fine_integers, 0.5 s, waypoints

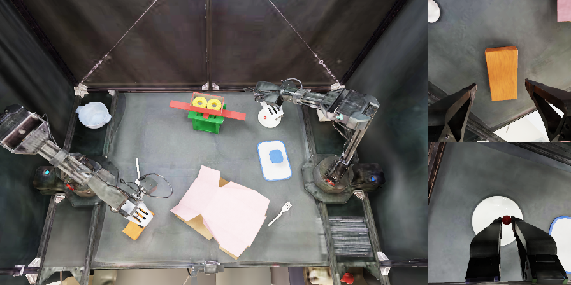R 273 -272 74, 14 -46 -88, -93 -35 4, 11. L -142 259 73, 1 1 -100, -58 -81 -1, 69. Camera -308 4 1033, 42 -2 -91, -2 -100 1
27331,-27204,7399,22900,-15652,5481,1077,-14161,25921,7348,-29784,9565,-102,6935

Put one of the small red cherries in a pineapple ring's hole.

25071,-13999,16411,29832,-5197,5735,0,-14162,25918,7350,-29783,9568,-85,6976
